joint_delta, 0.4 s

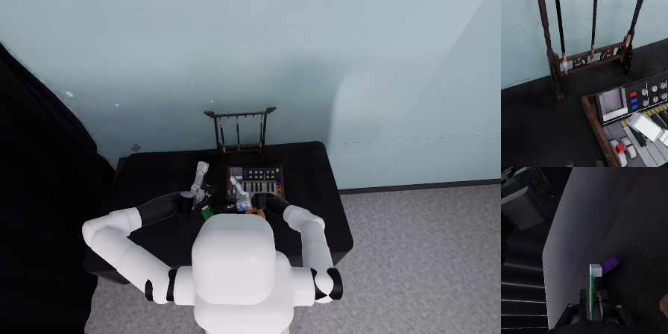R joints 56 6 -95 -42 107 27 38, 428 168 35, -2 95 -31, 40 -28 -87, 17. L joints -85 58 112 -108 -98 10 29, 516 171 135, 72 -27 -64, -35 -94 0, 30. Camera -148 -30 1257, 57 1 -82, -1 -100 -1

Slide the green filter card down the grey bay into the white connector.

R497475500527500498503499 L500500500500500500500501
